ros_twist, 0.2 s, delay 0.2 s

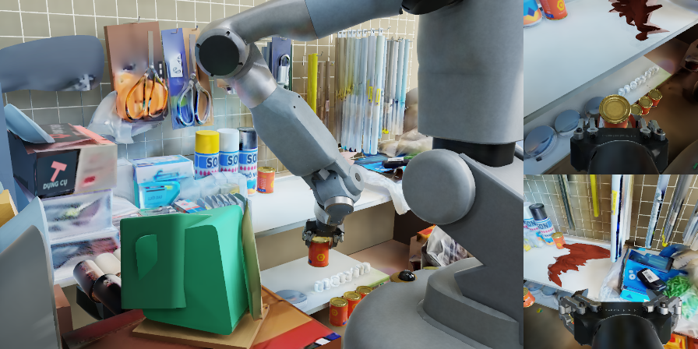R 296 -317 186, 76 25 -60, 30 -95 -1, 104. L 322 100 -73, 55 -38 -74, -61 -79 -5, 55. Camera -462 875 394, 78 -58 -24, -60 -80 0

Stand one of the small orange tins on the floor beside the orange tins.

right_twist: {linear: {x: 0.000, y: 0.000, z: 0.000}, angular: {x: 0.00, y: 0.00, z: 0.00}}
right_gripper: {position: 0.104}
left_twist: {linear: {x: 0.019, y: -0.020, z: -0.083}, angular: {x: 0.01, y: 0.00, z: -0.01}}
left_gripper: {position: 0.045}
